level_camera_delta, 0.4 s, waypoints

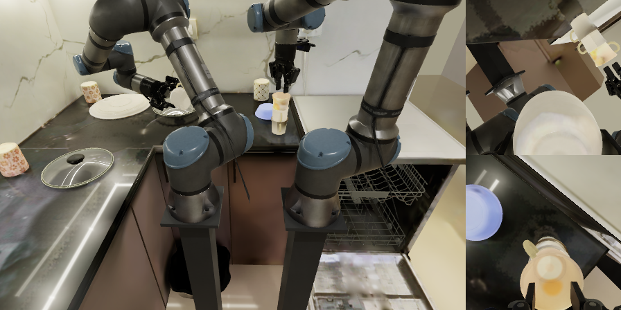R 182 387 1001, 0 100 0, 60 0 -80, 38. L -220 413 995, 87 13 -47, 46 -54 71, 81. Camera 579, -1 57 82, 100 3 0

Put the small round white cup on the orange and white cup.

R500500500500500500499 L612380505480497444460
